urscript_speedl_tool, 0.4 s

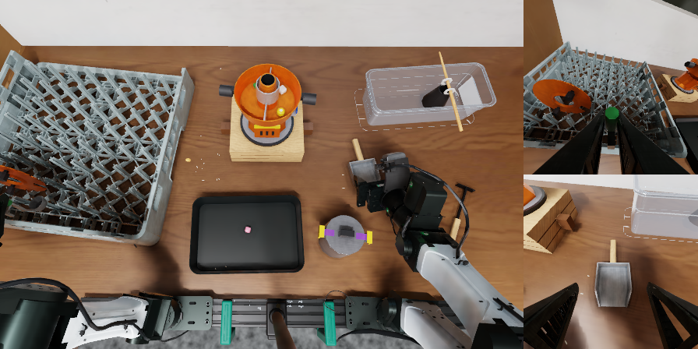R 273 720 247, -15 62 77, 98 0 19, 89. L -498 566 149, 16 41 90, 97 -21 -7, 14. Camera 789, 0 94 33, 100 0 0

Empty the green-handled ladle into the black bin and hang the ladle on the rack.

speedl(in_tool([0.000, 0.000, 0.000, 0.00, 0.00, 0.00]), a=5) # right
rq_move(0) # right
speedl(in_tool([-0.020, -0.094, -0.004, 0.09, 0.23, 0.34]), a=5) # left
rq_move(255) # left
